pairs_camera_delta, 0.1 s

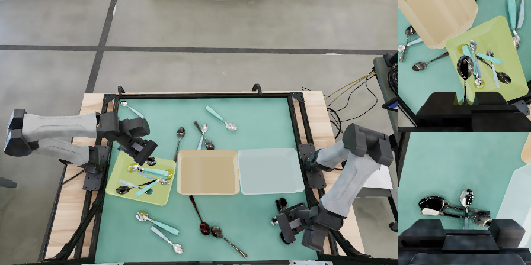R 386 326 946, -24 31 92, -33 -92 22, 37. L -261 68 958, 22 48 85, -56 77 -29, 6. Camera 1019, -1 -42 -91

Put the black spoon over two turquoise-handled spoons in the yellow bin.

R: position x=+0 y=-1 z=+5 rotation rx=+1.2 ry=+0.6 rz=-0.2 grip=-1 | L: position x=-6 y=+33 z=-7 rotation rx=-1.1 ry=-2.9 rz=-10.7 grip=-6
